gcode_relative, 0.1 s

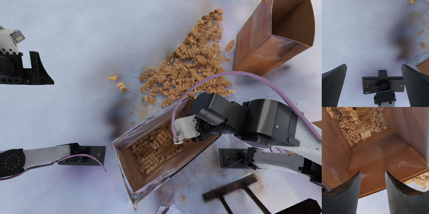R 133 -134 348, 8 35 -93, 96 23 17, 38. L 272 457 413, 46 -2 -89, -3 -100 0, 87. Camera 53 6 830, 28 1 -96, 2 -100 -1

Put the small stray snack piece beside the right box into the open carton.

T1 G91 G1 X1.5 Y-11.8 Z4.8 A0.4 B0.5 C-1.7 S39.1
T2 G91 G1 X0.0 Y0.0 Z0.0 A0.0 B0.0 C0.0 S87.0
